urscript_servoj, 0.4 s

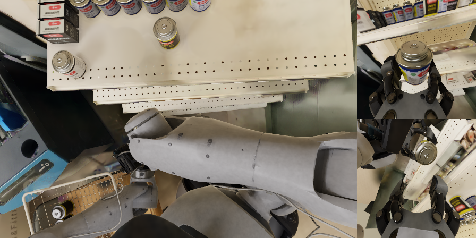R joints -82 78 119 -118 47 -34 49, 314 -117 33, 19 8 -98, 97 -19 17, 67. L joints 162 74 -132 -123 -29 51 66, 374 -82 -73, 69 -72 5, -71 -68 -17, 66. Camera 204 -217 715, 13 5 -99, -70 -70 -13
servoj([-1.4308, 1.3567, 2.0838, -2.0608, 0.8257, -0.5866, 0.8629]) # right
rq_move(113) # right
servoj([2.8346, 1.2982, -2.3062, -2.1471, -0.5009, 0.8987, 1.1453]) # left
rq_move(114) # left

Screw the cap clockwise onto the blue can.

servoj([-1.5815, 1.4327, 2.1498, -1.9773, 0.6746, -0.6050, 0.7685]) # right
rq_move(112) # right
servoj([2.8318, 1.3460, -2.2649, -2.1348, -0.5739, 0.8881, 1.2325]) # left
rq_move(200) # left
